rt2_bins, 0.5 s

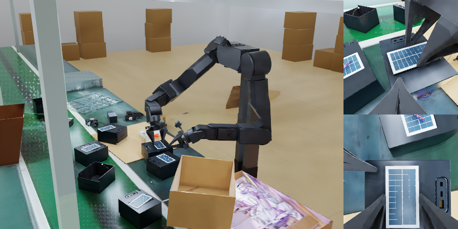R 474 74 94, -1 41 -91, 100 7 2, 49. L 422 120 86, 87 -24 -44, -27 -96 0, 0. Camera 971 1695 867, -31 -89 -34, -94 33 0

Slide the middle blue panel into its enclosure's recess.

0 128 128 128 129 128 127 103 128 128 128 128 128 128 255
